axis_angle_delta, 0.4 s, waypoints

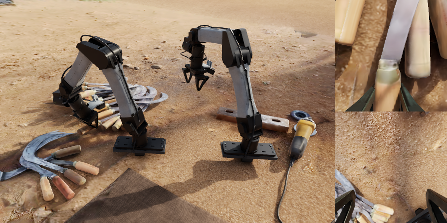R 326 1 183, -6 6 -100, -86 -51 2, 98. L 142 467 40, 31 -20 -93, -50 -87 2, 28. Camera -742 54 701, 84 6 -54, 7 -100 0

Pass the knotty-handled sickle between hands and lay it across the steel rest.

right position: 0.0 0.0 0.0; rotation: 0.04 1.00 -0.01 0.1; gripper: 9.8
left position: -1.9 -4.6 2.5; rotation: -0.27 0.49 -0.83 12.5; gripper: 0.0
